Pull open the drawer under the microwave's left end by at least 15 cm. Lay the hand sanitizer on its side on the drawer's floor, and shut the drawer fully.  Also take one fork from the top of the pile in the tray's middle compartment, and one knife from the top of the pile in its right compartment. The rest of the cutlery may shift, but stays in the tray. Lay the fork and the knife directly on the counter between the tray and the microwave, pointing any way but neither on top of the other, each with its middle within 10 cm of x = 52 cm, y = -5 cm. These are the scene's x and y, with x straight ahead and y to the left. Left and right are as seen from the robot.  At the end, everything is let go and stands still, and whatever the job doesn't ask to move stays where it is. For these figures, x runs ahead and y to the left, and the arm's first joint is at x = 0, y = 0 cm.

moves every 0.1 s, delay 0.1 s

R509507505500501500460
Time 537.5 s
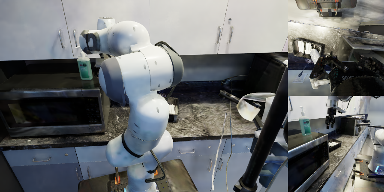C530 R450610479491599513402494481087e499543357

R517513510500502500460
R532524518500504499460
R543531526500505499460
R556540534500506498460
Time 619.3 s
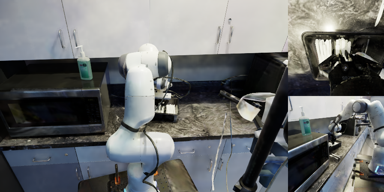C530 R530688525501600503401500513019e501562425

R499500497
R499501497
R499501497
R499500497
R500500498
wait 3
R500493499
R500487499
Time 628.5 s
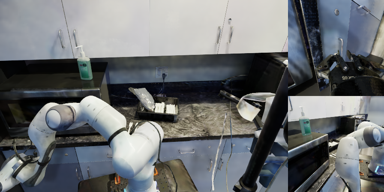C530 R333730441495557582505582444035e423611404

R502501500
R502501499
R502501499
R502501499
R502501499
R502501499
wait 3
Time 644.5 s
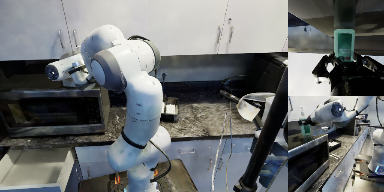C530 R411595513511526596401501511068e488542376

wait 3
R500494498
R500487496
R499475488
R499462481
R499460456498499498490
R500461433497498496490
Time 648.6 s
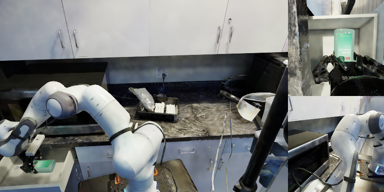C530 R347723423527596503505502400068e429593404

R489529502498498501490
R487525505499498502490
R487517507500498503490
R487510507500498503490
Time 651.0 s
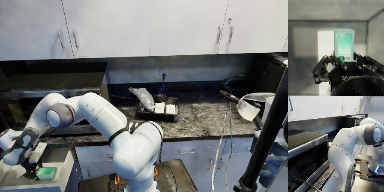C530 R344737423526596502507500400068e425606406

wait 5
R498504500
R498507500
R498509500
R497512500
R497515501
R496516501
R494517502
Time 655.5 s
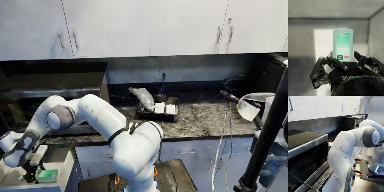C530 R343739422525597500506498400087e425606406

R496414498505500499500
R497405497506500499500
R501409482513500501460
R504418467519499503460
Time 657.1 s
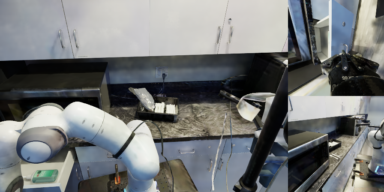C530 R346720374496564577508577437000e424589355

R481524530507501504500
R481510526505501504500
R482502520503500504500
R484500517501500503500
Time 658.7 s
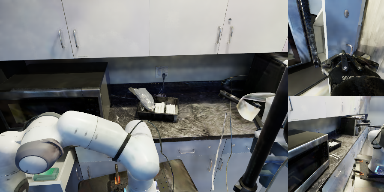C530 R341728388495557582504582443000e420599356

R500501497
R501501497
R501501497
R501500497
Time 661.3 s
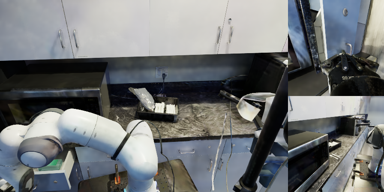C530 R339729407496557582503582443000e418600364

R497500573
R497500570
R497501568
R496502566
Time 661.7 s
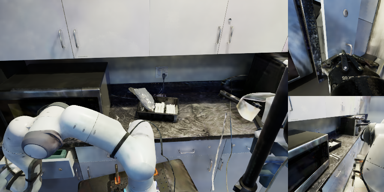C530 R338729427496557582503582443000e418600372

R494503566
R494503561
R494503556
R495503547
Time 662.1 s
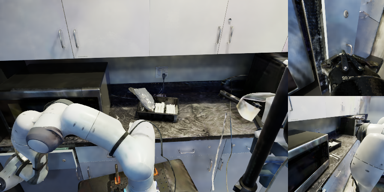C530 R337728444496557582503582443000e418602380

R495503539
R495504531
R494504526
R494504522
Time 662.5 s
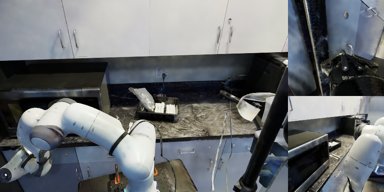C530 R337728454497557582503582443000e418604384

R500500500500500500500
R500500500
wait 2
R501498492
R502497484
R503494470500500500540
R506491459500501500540
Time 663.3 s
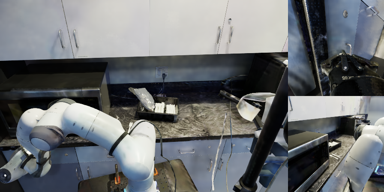C530 R336728452496557582504582443001e418604383

R510487453500502500540
R513483452500503500540
R515483460500503500531
R516484469499503500523
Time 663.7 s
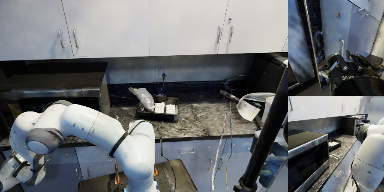C530 R334727439494556582505583444033e418602378

R517488483499503500514
R517491493499504500505
R516494499499504500500
R514495500498504501500
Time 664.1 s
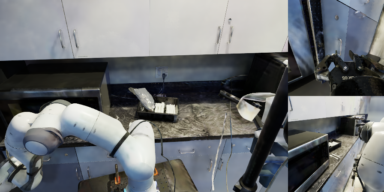C530 R335724433494556583505583444052e418599374

R513496499498503501500
R513495499498503501500
R511495499
R507496499
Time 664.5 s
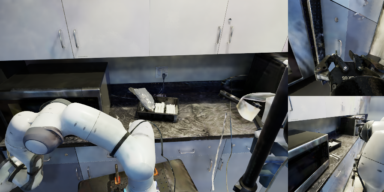C530 R337724433496556583504583444052e419598374

R504498500
hold
R499503500
R498504499
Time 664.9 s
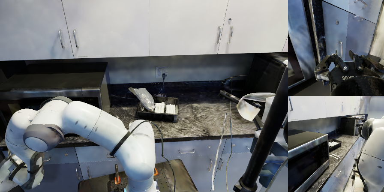C530 R339722433497557582503582443052e420596375

R497503499
R497503499
R497503500
R497502500
R497502500
R497502500
R497502500
R497502501
R498502501
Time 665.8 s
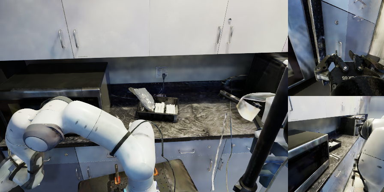C530 R339723433496557582503582443052e420596375

R498502501
R498502501
R498501501
R498501501
R498501501
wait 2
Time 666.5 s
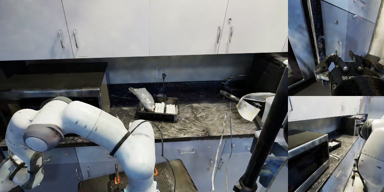C530 R339723433496557582502582443052e419596375

hold
hold
hold
hold
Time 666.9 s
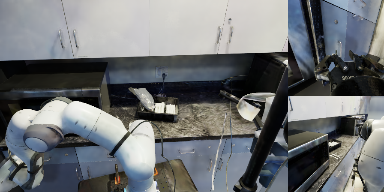C530 R338723433496557582502582443052e419596375

hold
hold
hold
hold
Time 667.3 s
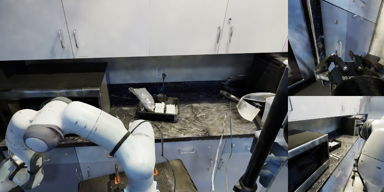C530 R338723433496557582502582443052e419596375

hold
hold
hold
hold
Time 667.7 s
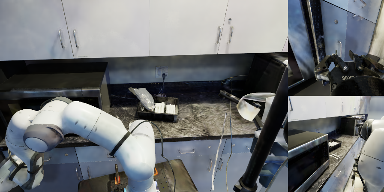C530 R338723433496557582502582443052e419596375

hold
hold
hold
hold
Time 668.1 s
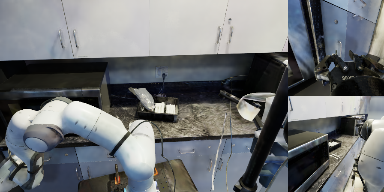C530 R338723433496557582502582443052e419596375

done
